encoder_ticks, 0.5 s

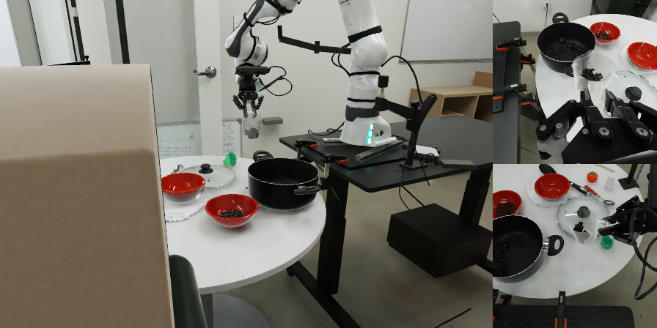R joints -33 20 -19 -127 46 105 23, 369 -232 234, 21 71 -67, 97 -25 3, 26. Camera 932 1039 552, -37 -86 -36, -92 39 0
1670,2279,1833,602,2567,3243,2310,26

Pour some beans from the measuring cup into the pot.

1574,2507,1848,764,2625,3135,2236,0
